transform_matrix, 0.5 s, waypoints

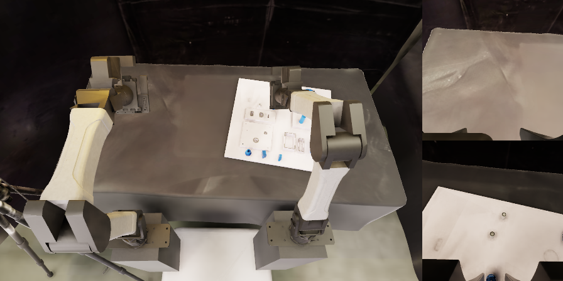R 473 -237 32, 71 1 -71, 3 -100 1, 28. L 333 248 212, 72 0 -69, 0 -100 0, 73. Camera -145 14 821, 51 0 -86, -1 -100 -1
right matrix: 0.707 0.030 0.707 0.473 0.030 -0.999 0.012 -0.237 0.707 0.012 -0.707 0.032; gripper: 0.028
left matrix: 0.693 0.003 0.721 0.333 0.004 -1.000 0.001 0.248 0.721 0.002 -0.693 0.212; gripper: 0.073

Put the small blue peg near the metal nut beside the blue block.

right matrix: 0.703 0.031 0.710 0.472 0.026 -1.000 0.017 -0.233 0.711 0.006 -0.704 0.026
left matrix: 0.694 0.003 0.720 0.333 0.004 -1.000 0.001 0.248 0.720 0.002 -0.694 0.212
